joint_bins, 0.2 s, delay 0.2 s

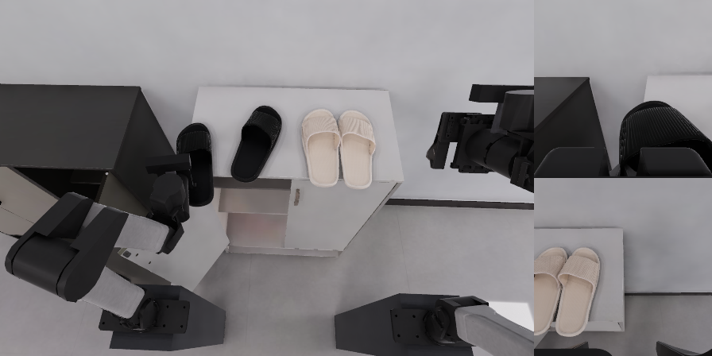R joints 8 66 73 -49 6 5, 298 -305 211, 74 0 -68, 0 -100 0, 73. L joints -19 95 18 66 -32 0, 370 301 24, 96 23 -16, 21 -97 -10, 3. Camera -33 37 736, 46 3 -89, 4 -100 -1

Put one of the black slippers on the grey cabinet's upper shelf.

128 128 128 128 128 128 255 129 116 131 106 129 127 0
